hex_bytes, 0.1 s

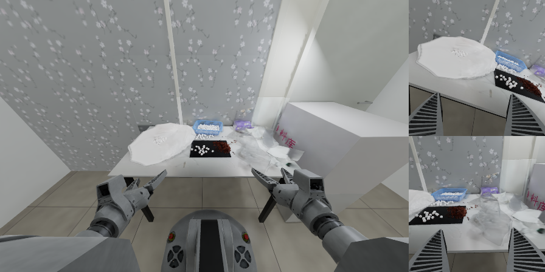R 275 398 335, -2 33 94, 100 2 1, 119. L -233 422 324, 2 39 92, 95 -30 11, 119. Base. Camera 576, 0 54 84, 100 0 0

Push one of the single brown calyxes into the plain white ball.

800800800800800800029800800800800800800022841804800
